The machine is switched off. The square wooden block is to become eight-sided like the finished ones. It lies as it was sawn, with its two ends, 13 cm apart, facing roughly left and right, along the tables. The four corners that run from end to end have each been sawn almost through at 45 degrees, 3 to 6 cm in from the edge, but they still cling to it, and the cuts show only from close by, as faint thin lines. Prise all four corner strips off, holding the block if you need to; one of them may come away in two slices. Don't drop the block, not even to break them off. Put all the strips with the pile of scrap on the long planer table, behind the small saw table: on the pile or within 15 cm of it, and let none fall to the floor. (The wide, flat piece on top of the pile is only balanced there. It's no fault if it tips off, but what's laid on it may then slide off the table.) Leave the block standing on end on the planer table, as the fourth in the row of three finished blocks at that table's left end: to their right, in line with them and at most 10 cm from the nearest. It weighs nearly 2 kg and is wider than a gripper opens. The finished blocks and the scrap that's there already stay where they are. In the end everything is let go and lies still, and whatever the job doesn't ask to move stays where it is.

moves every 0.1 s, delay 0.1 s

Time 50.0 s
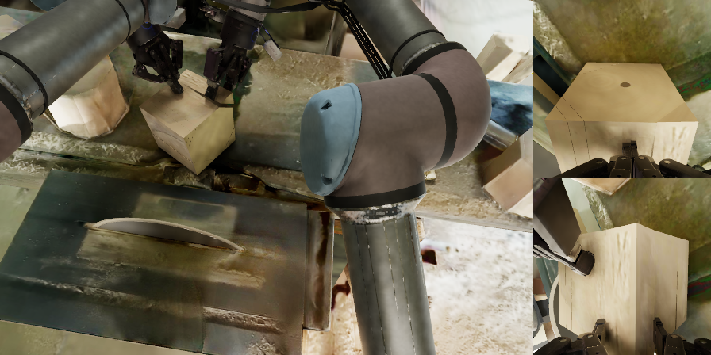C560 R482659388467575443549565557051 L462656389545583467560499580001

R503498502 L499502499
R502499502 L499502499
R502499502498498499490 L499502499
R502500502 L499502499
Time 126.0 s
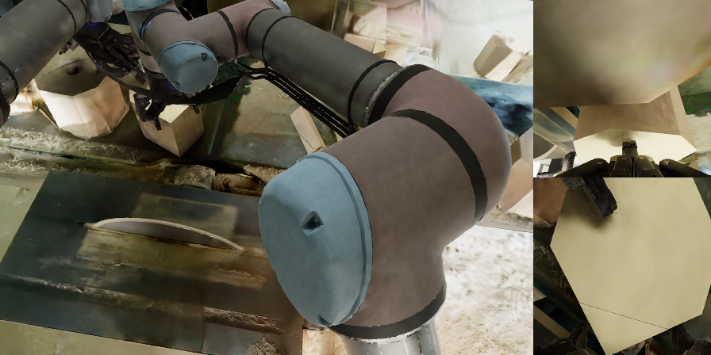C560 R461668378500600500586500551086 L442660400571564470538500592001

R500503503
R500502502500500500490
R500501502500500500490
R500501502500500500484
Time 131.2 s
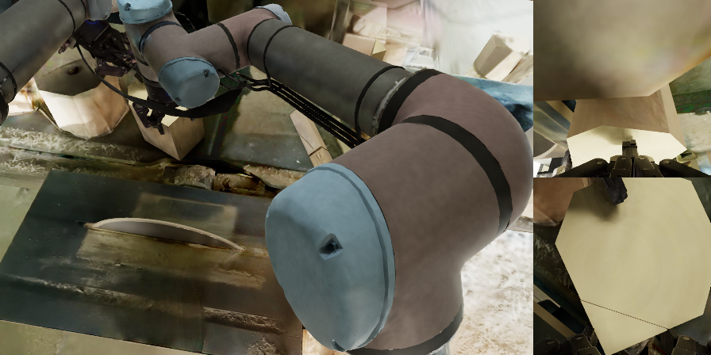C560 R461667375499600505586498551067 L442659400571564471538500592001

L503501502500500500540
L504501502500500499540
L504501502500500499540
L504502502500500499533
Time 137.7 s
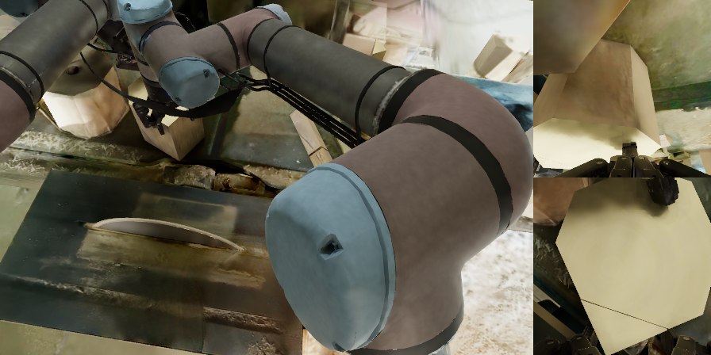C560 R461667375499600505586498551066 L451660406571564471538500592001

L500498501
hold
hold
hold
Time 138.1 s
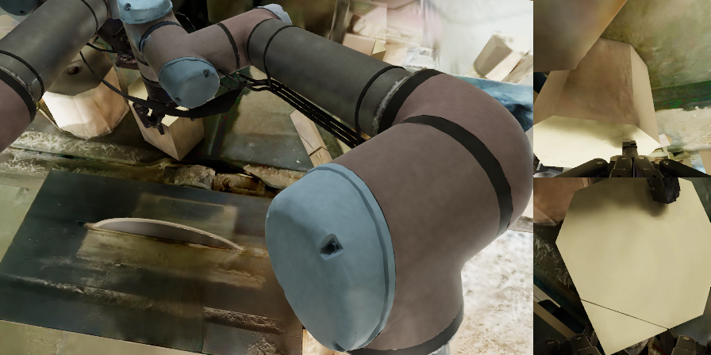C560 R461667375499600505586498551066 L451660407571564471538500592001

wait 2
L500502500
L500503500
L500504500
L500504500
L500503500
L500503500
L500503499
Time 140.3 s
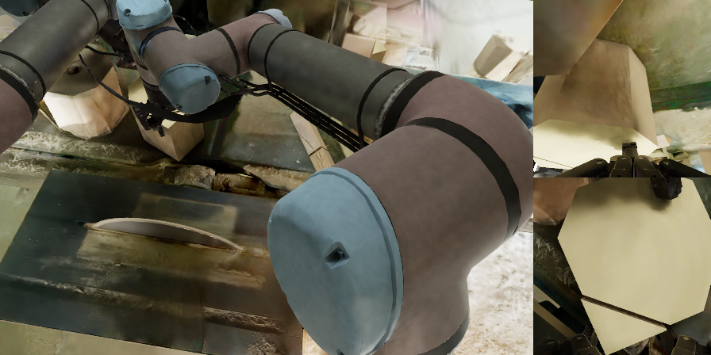C560 R461668374499600507586497551066 L451660407571564471538500592001

R500499496501500501490 L499503499
R500499496 L499503499
R500499496502500501490 L499503499
R500499495 L499503499
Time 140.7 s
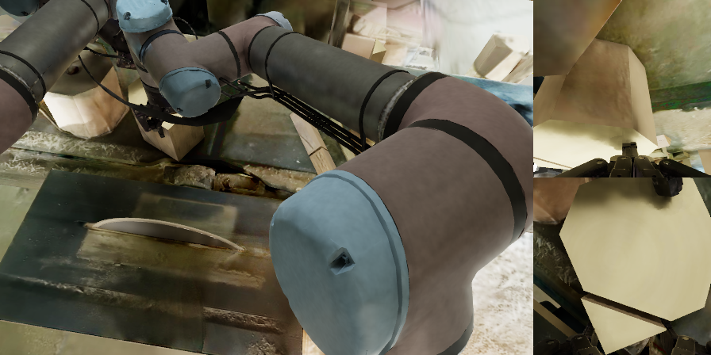C560 R461668373498600508586497551066 L451660407571564471538500592001

R499499496 L499503499
R500499497 L499503499
R500499498 L499503499
L499503499
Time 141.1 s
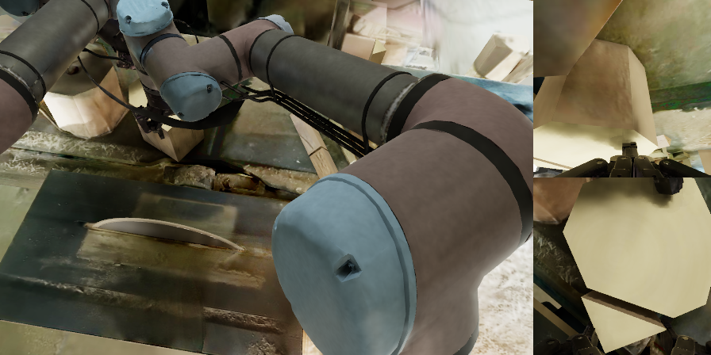C560 R461668373498600509586497551065 L451660407571564471538500592001

L499503499
L499503499
L499503499
L499503499
L499503499
L499503499
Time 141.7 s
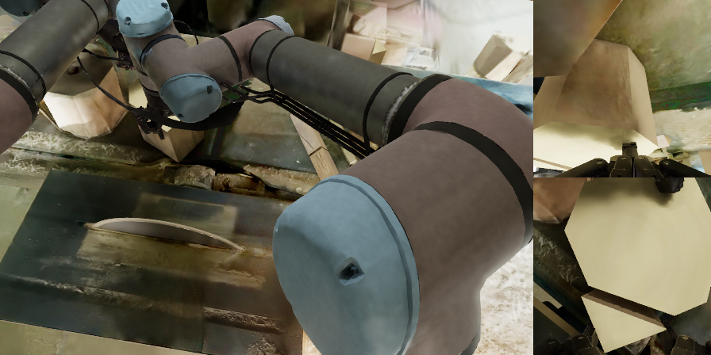C560 R461667372498599510586497551065 L451660407571564471538500592001

L500502499
R500502500 L499502499
R500502500 L500502499
L499502499
R501502499 L499502499
R501501498501500500490 L499502499
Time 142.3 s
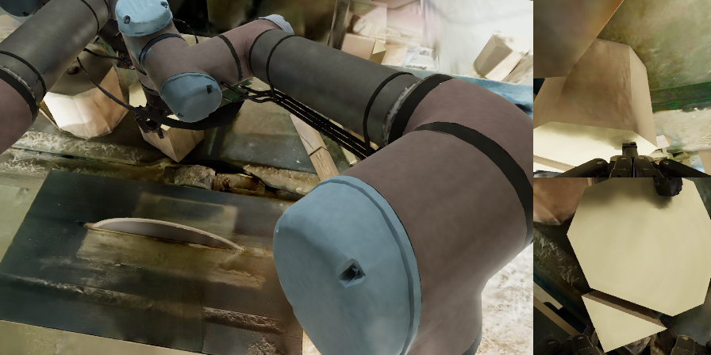C560 R461667372498599510586497551065 L451660407571564471538500592001

R501500497 L499502499
R501499496502500500490 L499502499
R501498496503500501490 L499502499
R500496495503500501490
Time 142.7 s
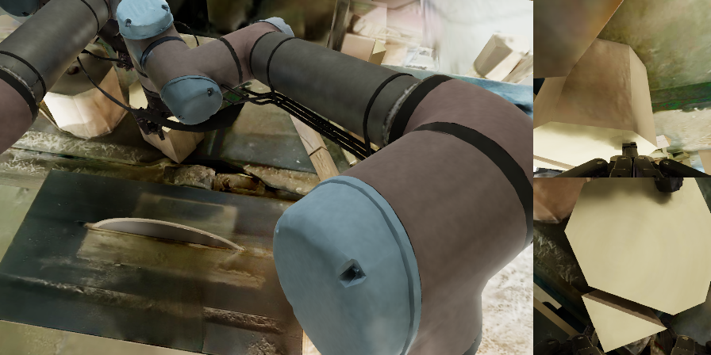C560 R461668372498599510586497551065 L451660407571564471538500592001

R501496495503500501490
R501496495503500501490
R501496495503500501490
R500497495
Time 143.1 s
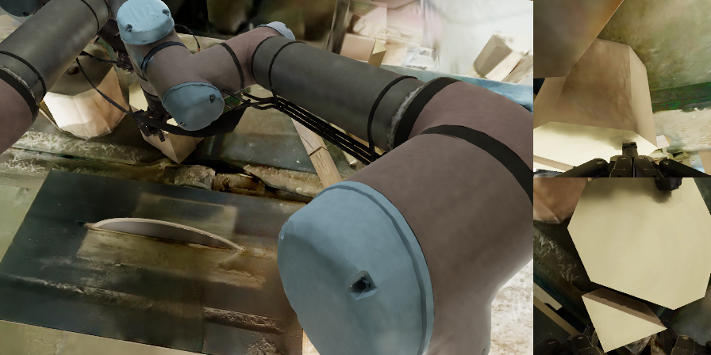C560 R461667371497599513586496551065 L451660407571564471538500592001

R500497496503500500490 L499501499
R500497496
R500497496503499500490
R500496496
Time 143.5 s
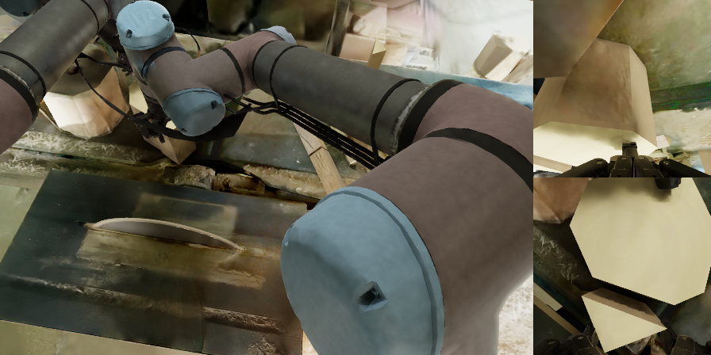C560 R461667370497599514586495551065 L451660407571564471538500592001

R500496496503499501490
R500496496
R500497496
R500497496
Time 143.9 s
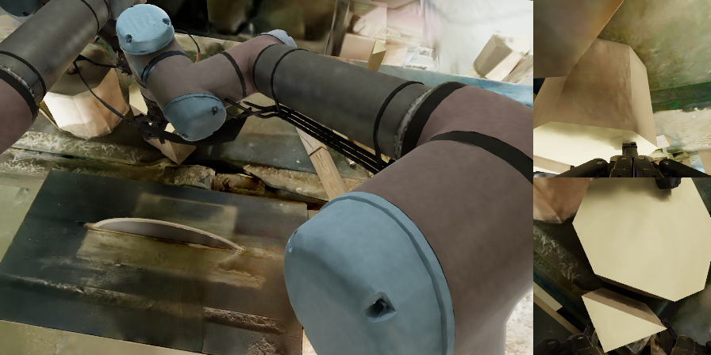C560 R462667369497599516586495551065 L451660407571564471538500592001

R501497496502500501490
R501497496
R501497496503500501490
R500497497
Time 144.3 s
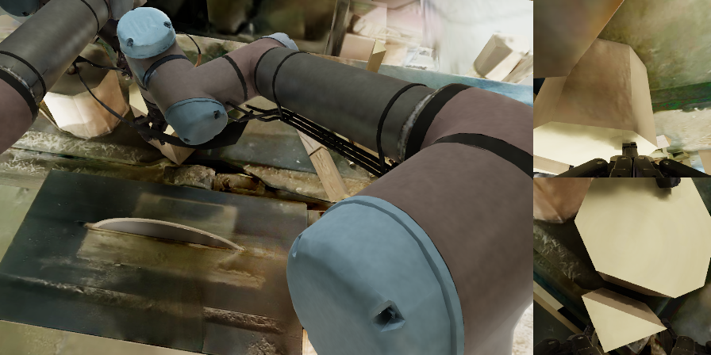C560 R462667368496598517586494551065 L451660407571564471538500592001

R500497498
R500497499
R500497499
R499498499
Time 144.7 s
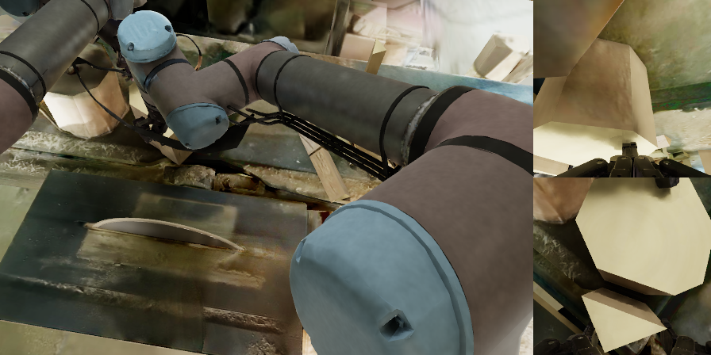C560 R462666368496598519586494551065 L451660407571564471538500592001

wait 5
R501498499 L500500499
R501496498499500499490 L500498499
R502492496498500499490 L499494499
R502488494497500499490 L499489499
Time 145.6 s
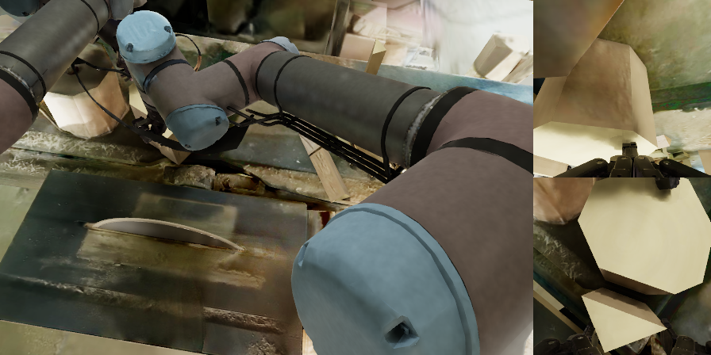C560 R462666367496598519586494551065 L451660407571564471538500592001

R503488495 L498483500501500500540
R504489496 L497478502501500500540
R505491497 L496474502501500500540
R506492498 L494473503501500500540
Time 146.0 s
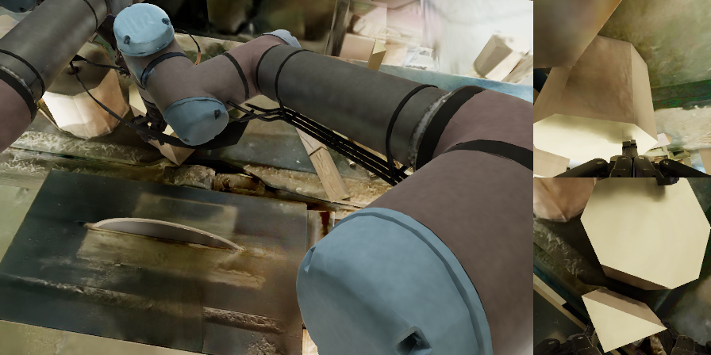C560 R462663366496598517586494551065 L451658407571564470538500592005

R507493499 L493473503501500500540
R506495499 L495478502501500500540
R507496499 L495478502501500500540
R507496499 L495477502500500500540
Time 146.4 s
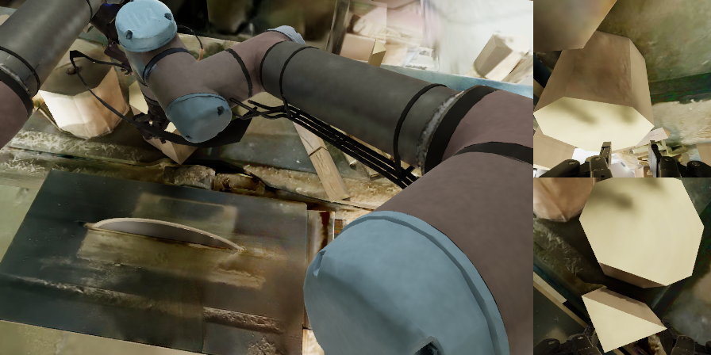C560 R464661366496598517586494551065 L450653408571564471538500592043

R507495499 L494475502500500500540
R507495499 L493474502500500500533
R508494499 L493474503500500500519
R506496499 L495480502500500500509
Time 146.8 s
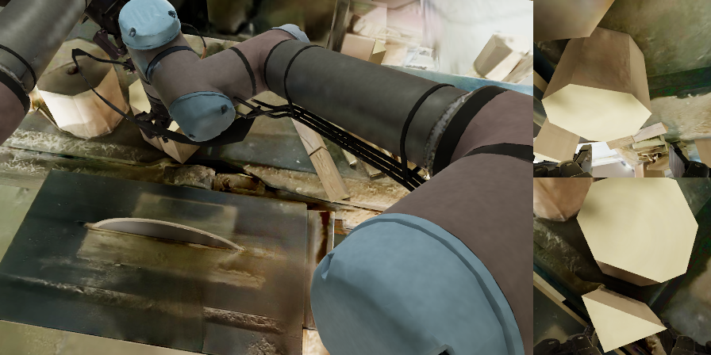C560 R465660365496598517586494551065 L448647408571564470539500592081

R506496499 L495481502500499500506
R507496499 L495481502
R507495499 L494479502
R508495499 L493477502
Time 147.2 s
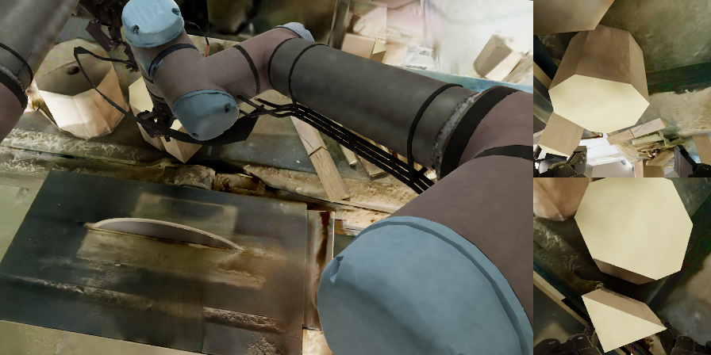C560 R467659365496598517586494551065 L447643409571564471538500592088

R508494499 L493476503
R506496499 L494481502
R509493499 L496488501
R511491499 L497493501
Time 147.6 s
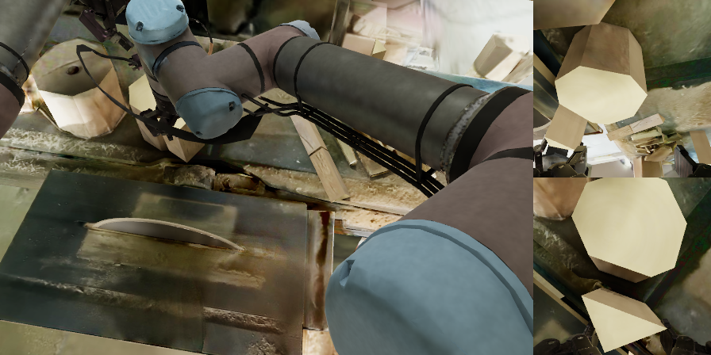C560 R468657365496598517586494551065 L446637409571564471538500593088

R510492499 L498496500
R512491499 L499498500
R512491498
R512491498
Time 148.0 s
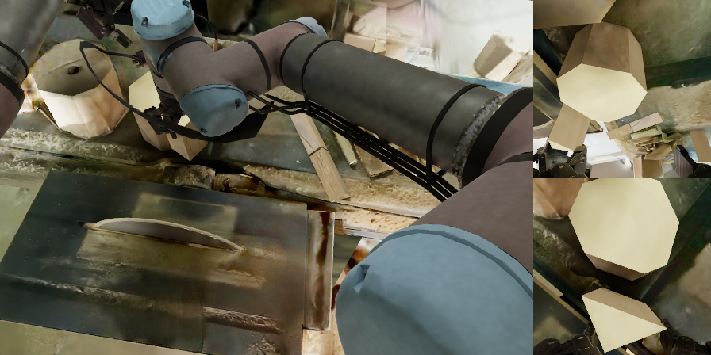C560 R470655365496598517586494551065 L446636409571564471538500593088

R512491498
R511492498
R511492499
R510493499
